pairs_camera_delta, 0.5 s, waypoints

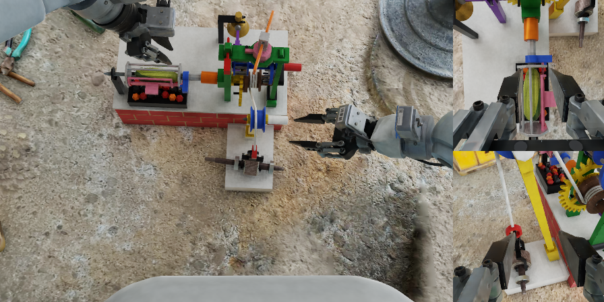R 136 -38 983, -83 -6 55, 24 -94 25, 44. L -109 -180 957, 40 24 89, -4 97 -24, 27. Camera 1201, 0 -26 -97

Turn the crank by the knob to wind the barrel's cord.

R: position x=+41 y=-149 z=+54 rotation rx=-1.9 ry=+10.4 rz=-13.9 grip=+1 | L: position x=+0 y=+0 z=+0 rotation rx=-0.1 ry=+0.0 rz=+0.0 grip=+1
